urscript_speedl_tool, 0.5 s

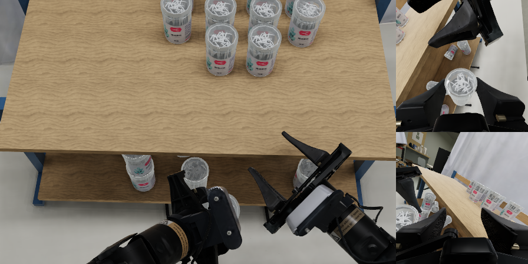R 113 679 304, -66 3 75, 66 -44 60, 66. L 33 742 240, 51 67 54, 37 40 -84, 51. Camera 989, 0 89 46, 100 0 0

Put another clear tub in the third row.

speedl(in_tool([-0.018, -0.101, -0.027, 0.41, 0.12, -0.18]), a=5) # right
rq_move(83) # right
speedl(in_tool([-0.015, 0.011, -0.061, -0.24, 0.21, 0.57]), a=5) # left
rq_move(228) # left
